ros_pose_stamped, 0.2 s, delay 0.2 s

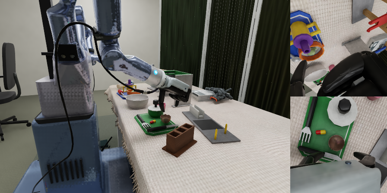R 353 -268 80, -2 21 -98, 93 36 6, 63, tips -10 57 134, -10 139 140, -16 85 83, -34 84 78, -53 89 76. L 341 317 169, 40 -54 -74, 89 5 45, 104, tips 19 35 127, 20 156 135, 23 85 77, 39 86 69, 57 92 62. Camera 102 -782 286, 27 92 -28, 96 -28 0
right_pose: {position: {x: 0.3527, y: -0.2679, z: 0.0799}, orientation: {x: -0.559, y: -0.822, z: -0.084, w: 0.068}}
right_gripper: {position: 0.0635}
right_thumb: {thumb_x: -0.0102, thumb_y: 0.0568, thumb_z: 0.1335}
right_index: {index_x: -0.0101, index_y: 0.1388, index_z: 0.1400}
right_middle: {middle_x: -0.0164, middle_y: 0.0848, middle_z: 0.0833}
right_ring: {ring_x: -0.0342, ring_y: 0.0839, ring_z: 0.0783}
right_little: {little_x: -0.0534, little_y: 0.0891, little_z: 0.0756}
left_pose: {position: {x: 0.3414, y: 0.3168, z: 0.1691}, orientation: {x: 0.689, y: 0.629, z: -0.036, w: 0.359}}
left_gripper: {position: 0.1040}
left_thumb: {thumb_x: 0.0195, thumb_y: 0.0352, thumb_z: 0.1269}
left_index: {index_x: 0.0199, index_y: 0.1555, index_z: 0.1353}
left_middle: {middle_x: 0.0226, middle_y: 0.0850, middle_z: 0.0773}
left_ring: {ring_x: 0.0391, ring_y: 0.0863, ring_z: 0.0691}
left_little: {little_x: 0.0566, little_y: 0.0924, little_z: 0.0624}

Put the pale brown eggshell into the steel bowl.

right_pose: {position: {x: 0.3494, y: -0.2592, z: 0.0684}, orientation: {x: -0.555, y: -0.825, z: -0.066, w: 0.087}}
right_gripper: {position: 0.0614}
